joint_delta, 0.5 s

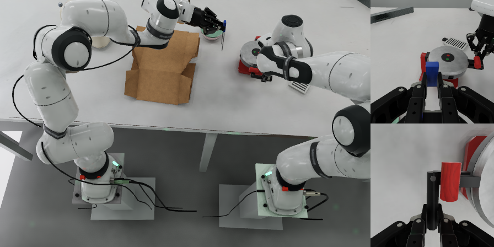R joints 21 -19 -7 -150 -3 131 -64, 394 -298 87, -1 1 -100, 99 -15 -1, 17. L joints 17 29 -62 -107 -61 150 105, 560 -93 210, 6 -91 -42, -100 -7 0, 18. Camera -313 19 1129, 41 2 -91, 6 -100 1

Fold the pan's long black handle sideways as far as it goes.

R507535496532497503466483 L500500500500500500500482
